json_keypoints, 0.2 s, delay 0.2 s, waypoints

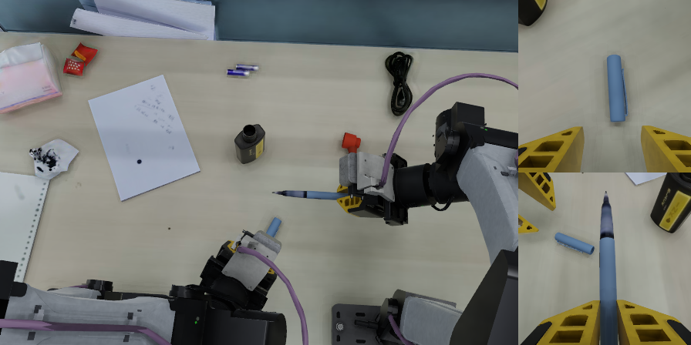R 193 -138 108, 0 76 -64, 100 0 0, 10. L 99 1 45, 65 -30 -70, -47 -88 -5, 39. Camera 14 -15 796, 29 2 -96, 5 -100 0
{"right": {"points": [193.0, -229.2, 185.5, 177.8, -137.5, 108.2, 208.0, -137.6, 108.1]}, "left": {"points": [20.5, 37.0, 129.0, 85.0, -25.1, 43.8, 112.4, 26.9, 47.1]}}

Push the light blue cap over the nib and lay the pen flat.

{"right": {"points": [193.2, -229.8, 184.9, 182.6, -138.1, 107.6, 202.6, -138.1, 107.4]}, "left": {"points": [21.4, 33.1, 130.2, 92.6, -29.5, 50.9, 117.2, 24.1, 52.6]}}
